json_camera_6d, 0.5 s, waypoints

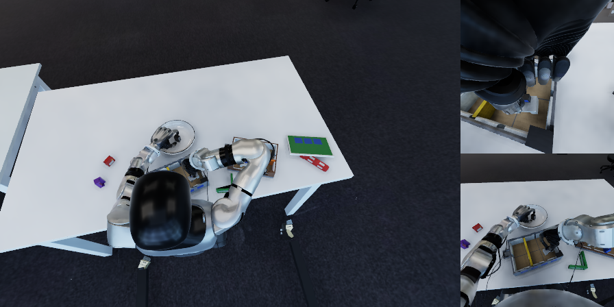R -147 82 832, 4 81 58, 62 44 -65, 8, tips -9 -86 129, -10 -107 128, 0 -81 80, 14 -82 76, 29 -85 72. L -243 -67 970, 44 5 90, 23 -97 -6, 34, tips -7 69 135, -10 116 133, 0 80 79, 14 84 74, 31 84 74. Camera 831, 0 -50 -87
{"right": {"position": [-0.147, 0.082, 0.832], "rotation": [0.787, -0.383, 0.484, 0.616, 0.440, -0.653], "gripper": 0.008, "thumb": [-0.009, -0.086, 0.129], "index": [-0.010, -0.107, 0.128], "middle": [0.000, -0.081, 0.080], "ring": [0.014, -0.082, 0.076], "little": [0.029, -0.085, 0.072]}, "left": {"position": [-0.243, -0.067, 0.970], "rotation": [-0.870, -0.230, 0.436, 0.228, -0.972, -0.059], "gripper": 0.034, "thumb": [-0.007, 0.069, 0.135], "index": [-0.010, 0.116, 0.133], "middle": [0.000, 0.080, 0.079], "ring": [0.014, 0.084, 0.074], "little": [0.031, 0.084, 0.074]}}

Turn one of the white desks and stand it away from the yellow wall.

{"right": {"position": [-0.148, 0.072, 0.801], "rotation": [0.578, -0.536, 0.615, 0.802, 0.236, -0.549], "gripper": 0.000, "thumb": [-0.009, -0.086, 0.129], "index": [-0.010, -0.107, 0.128], "middle": [0.000, -0.081, 0.080], "ring": [0.014, -0.082, 0.076], "little": [0.029, -0.085, 0.072]}, "left": {"position": [-0.243, -0.065, 0.971], "rotation": [-0.870, -0.228, 0.437, 0.231, -0.972, -0.048], "gripper": 0.038, "thumb": [-0.007, 0.070, 0.135], "index": [-0.010, 0.116, 0.132], "middle": [0.000, 0.080, 0.079], "ring": [0.014, 0.084, 0.074], "little": [0.031, 0.084, 0.074]}}
